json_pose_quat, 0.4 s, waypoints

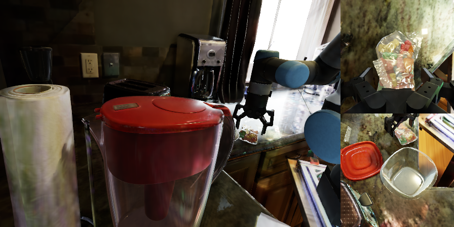R 291 -210 29, 0 -1 -100, -99 12 0, 85. Camera 358 587 370, 30 -88 -37, -94 -34 6
{"arm": {"position": [0.291, -0.210, 0.029], "rotation": [0.002, 0.661, -0.750, 0.002], "gripper": 0.085}}

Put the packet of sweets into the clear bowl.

{"arm": {"position": [0.290, -0.208, 0.016], "rotation": [0.002, 0.662, -0.749, 0.001]}}
